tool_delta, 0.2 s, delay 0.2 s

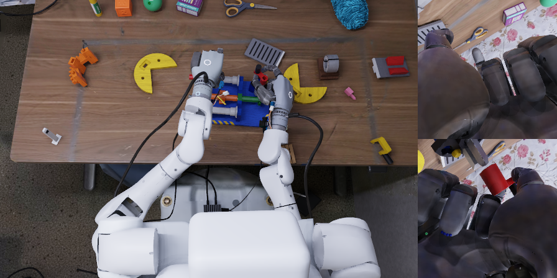R 160 1133 568, -55 49 68, -77 1 -63, 14, tips -53 -157 226, -52 -177 227, -25 -142 130, -7 -151 124, 12 -154 121. L 34 1102 578, 6 90 42, -18 -41 90, 35, tips -55 143 227, -55 188 228, -20 146 129, -1 148 123, 18 153 118. Camera 1279, 0 96 29, 100 0 0

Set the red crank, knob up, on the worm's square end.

R505500503500500500486 L500500500500500500502t500501500i500500500
